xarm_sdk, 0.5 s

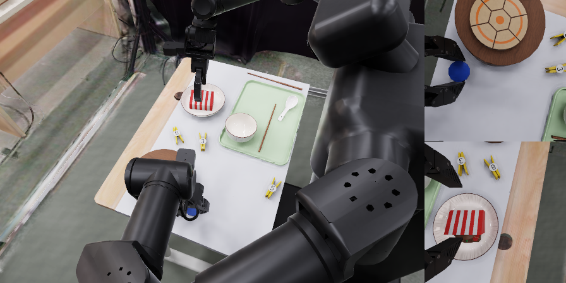R 460 -306 81, -2 13 -99, 24 -96 -13, 101. L 311 121 58, 3 -16 -99, -97 -24 1, 45. Camera 128 427 909, 21 -54 -82, -93 -36 0
right.set_servo_cartesian([459.6, -305.8, 81.0, -172.4, -0.7, 14.0])
right.set_gripper_position(799)
left.set_servo_cartesian([310.9, 121.4, 57.9, 179.3, -9.2, -76.0])
left.set_gripper_position(356)

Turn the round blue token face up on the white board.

right.set_servo_cartesian([396.5, -217.4, 119.4, -141.9, -3.4, 8.9])
right.set_gripper_position(598)
left.set_servo_cartesian([300.5, 76.5, 110.7, 175.8, -41.7, -79.1])
left.set_gripper_position(306)
